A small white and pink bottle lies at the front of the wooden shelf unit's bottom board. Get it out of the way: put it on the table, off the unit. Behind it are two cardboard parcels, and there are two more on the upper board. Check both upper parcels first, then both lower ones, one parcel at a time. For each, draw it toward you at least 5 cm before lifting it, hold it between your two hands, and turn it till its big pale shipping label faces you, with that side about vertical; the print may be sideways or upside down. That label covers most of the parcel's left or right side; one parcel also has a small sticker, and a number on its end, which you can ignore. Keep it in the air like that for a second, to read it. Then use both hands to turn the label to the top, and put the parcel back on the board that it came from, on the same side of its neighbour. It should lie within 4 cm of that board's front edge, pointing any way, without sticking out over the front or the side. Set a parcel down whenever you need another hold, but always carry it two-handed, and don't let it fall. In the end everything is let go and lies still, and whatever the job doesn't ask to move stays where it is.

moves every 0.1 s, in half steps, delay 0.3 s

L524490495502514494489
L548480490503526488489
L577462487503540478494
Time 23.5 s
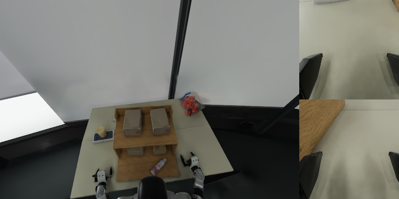C546 R567753348468521593595505531081e560732263 L412755324483533593598508516081e446731241

L593452486501548474500
L621442485486558465500
L641436486474564463500
L675440492451572468500
L697450493437576475500
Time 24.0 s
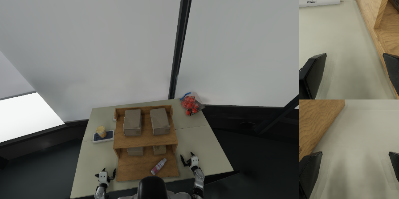C546 R567753348468521593595505531081e560732263 L429748321516535592599492486071e441727241

L715476492440572495500
L721506482448568510500
L705534471471556523500
L688548466491546530500e552516632
L644546466507530528500e552512584
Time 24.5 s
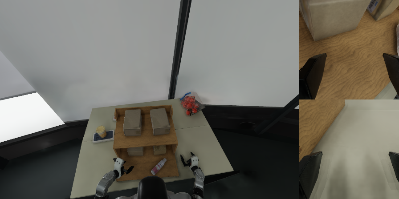C546 R567753348468521593595505531081e560732263 L472734327562554557578471444071e430722260

L615532471517518525500
L581518476517508519500
L559508481517506517500
L529506489509502512500
L512502495506502506500
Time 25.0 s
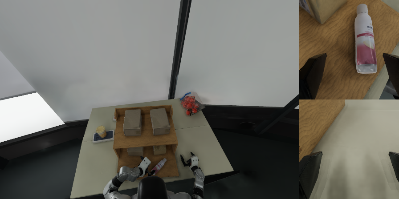C546 R567753348468521593595505531081e560732263 L503740322562564545567487427071e439726284

hold
L504496500
L504498502
L504498502
L502498502e496494506
